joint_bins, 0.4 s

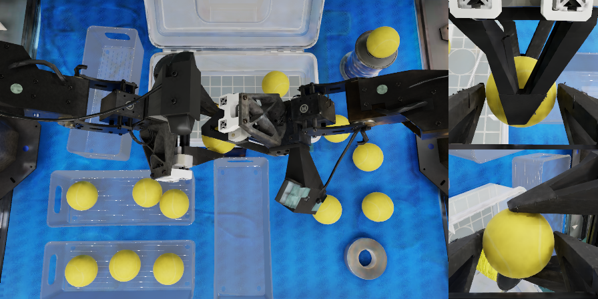R joints 2 0 28 1 12 -89, -11 14 181, -2 77 -64, 2 64 77, 54. L joints -1 -7 35 -1 12 -3, -11 20 183, -2 -76 -64, -100 -1 4, 53. Camera -137 10 678, 20 0 -98, 1 -100 0

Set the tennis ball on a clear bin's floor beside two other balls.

130 110 139 133 140 122 255 125 104 147 108 150 181 193
